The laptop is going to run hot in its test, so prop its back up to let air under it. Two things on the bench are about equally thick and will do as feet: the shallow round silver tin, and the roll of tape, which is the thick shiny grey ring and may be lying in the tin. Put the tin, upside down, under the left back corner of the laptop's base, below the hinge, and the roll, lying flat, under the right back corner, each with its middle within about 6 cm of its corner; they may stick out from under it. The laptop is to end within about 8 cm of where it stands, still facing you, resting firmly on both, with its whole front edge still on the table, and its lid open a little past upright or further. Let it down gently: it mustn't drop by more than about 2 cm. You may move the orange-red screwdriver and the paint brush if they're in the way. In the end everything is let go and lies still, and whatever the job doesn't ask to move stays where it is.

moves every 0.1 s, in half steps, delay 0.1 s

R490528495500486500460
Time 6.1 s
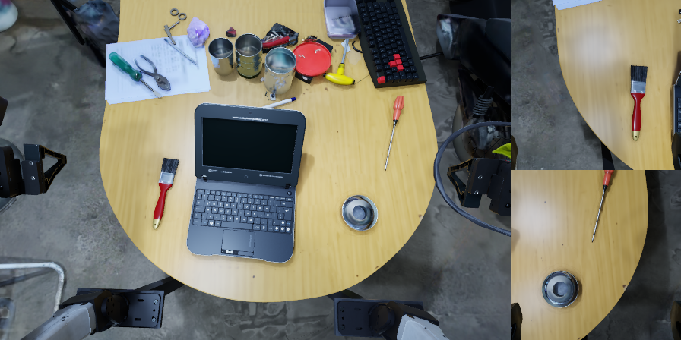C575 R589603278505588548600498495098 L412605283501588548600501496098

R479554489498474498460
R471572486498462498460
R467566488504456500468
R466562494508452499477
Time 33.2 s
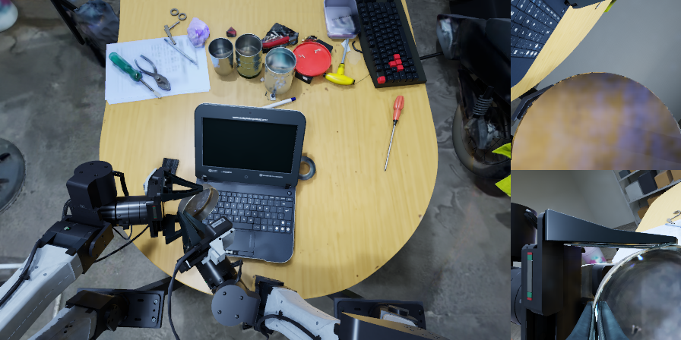C575 R464632265443495582571548552005 L475641267596526508516421560098

R502498502 L501496516508496499500
R502498502 L501496514508496499500
L501496514508496499500
L501496514508498501500
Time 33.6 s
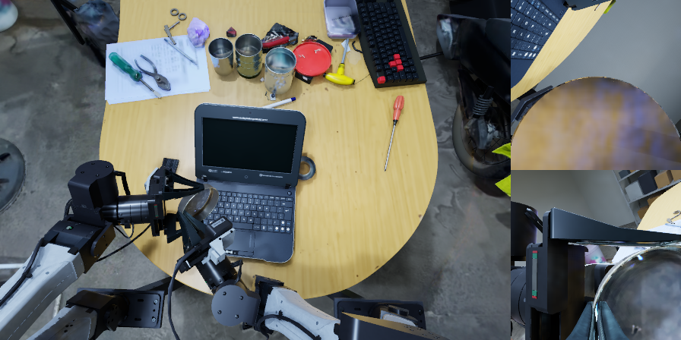C575 R464632265443495582571548552005 L476641268596526509515421560098

L501496512508498501500
L501496508
L500494506506500500500
L502494504
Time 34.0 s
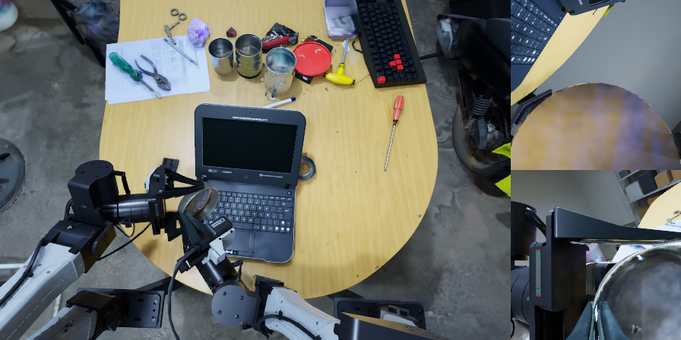C575 R464632265443495582571548552005 L475641269596526511515421559098

L502494504
L500496502
hold
L500496502
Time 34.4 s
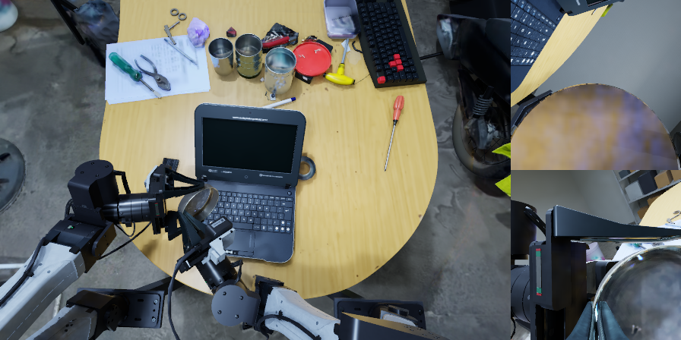C575 R464632265443495582571548552005 L476641269596526511515420558098

L500496502
hold
L500498500500500500495
L500498500500500500495
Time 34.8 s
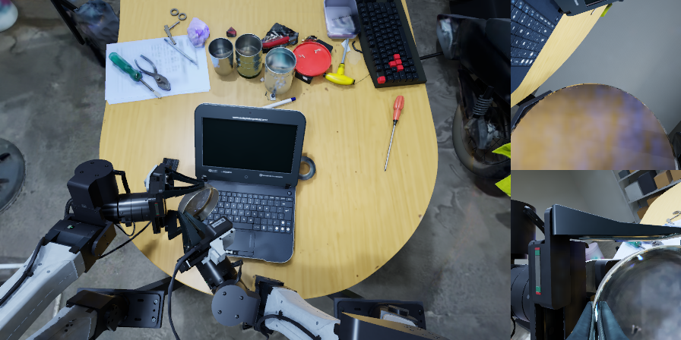C575 R465632265443495582571548552005 L476641269596526511515420557098

L500498500500500500490
L500498500500500500490
L500498500500500500490
L500498500500500500495
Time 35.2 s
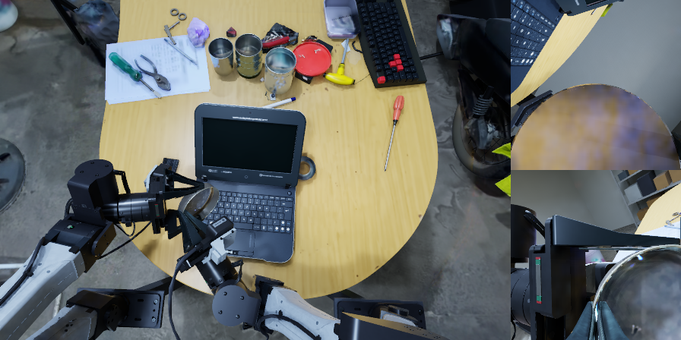C575 R465631265444494582570549551005 L476641269596526511515420558092

L500498500500500500495
L500498500500500500495
L500498500500500500505
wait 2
R500502500500500498528
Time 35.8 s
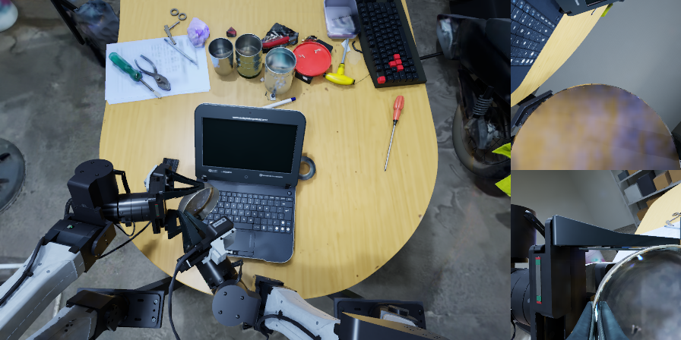C575 R465631265444494582570549551005 L476641269596526511515420558092

R500502500500500498528
R500502500500500498517
hold
R500496500
